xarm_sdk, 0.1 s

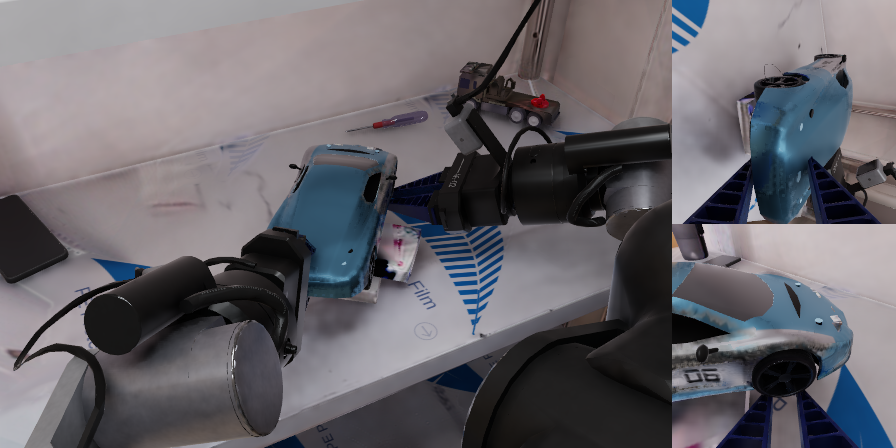R 472 -9 49, 77 57 -29, 60 -80 0, 20. L 370 170 93, 62 -64 -45, 31 -33 89, 42. Camera -61 405 553, 66 -41 -63, -53 -85 0
right.set_servo_cartesian([472.3, -8.9, 49.1, -179.9, -73.1, 36.7])
right.set_gripper_position(166)
left.set_servo_cartesian([370.3, 170.0, 93.4, 116.9, -0.2, 44.4])
left.set_gripper_position(348)

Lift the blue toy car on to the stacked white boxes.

right.set_servo_cartesian([462.3, -27.9, 37.3, -179.5, -72.9, 35.5])
right.set_gripper_position(164)
left.set_servo_cartesian([364.6, 151.9, 83.9, 116.9, -0.2, 42.9])
left.set_gripper_position(23)
